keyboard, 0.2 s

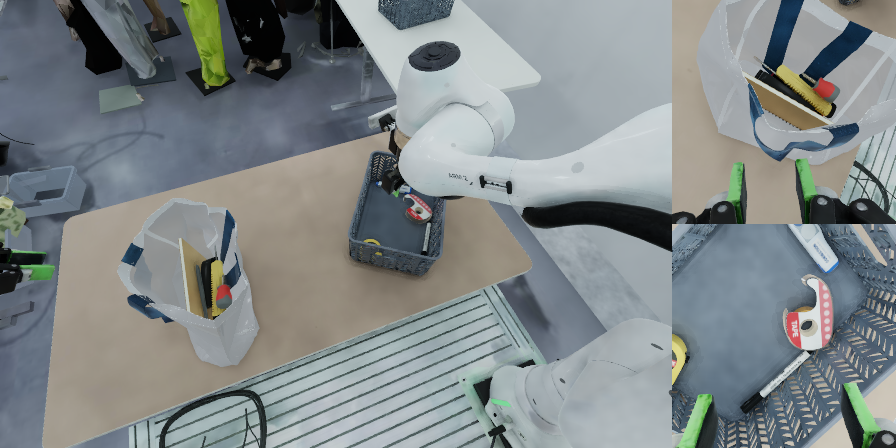R 166 589 461, 8 98 15, 81 -16 56, 75. L -455 435 187, 47 81 36, 77 -17 -62, 33. Camera 774, -1 86 51, 100 1 0

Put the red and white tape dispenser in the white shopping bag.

R> d19 f22 w11 k1 q1 l1
